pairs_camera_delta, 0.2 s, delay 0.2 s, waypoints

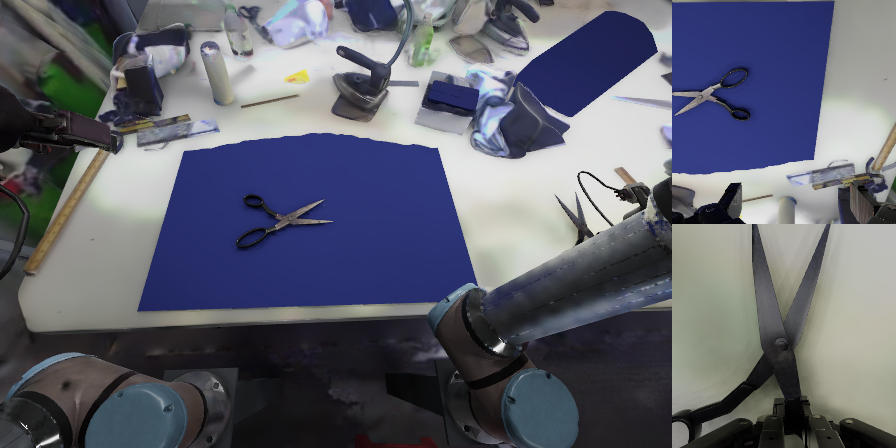R 697 56 782, -1 44 90, 98 -15 9, 15. L -366 -114 426, -2 -3 100, -100 1 -2, 87. Camera 747, 1 -45 -89

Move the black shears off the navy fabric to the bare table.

R: position x=+0 y=+8 z=+16 rotation rx=+0.0 ry=-0.1 rz=-0.1 grip=+13
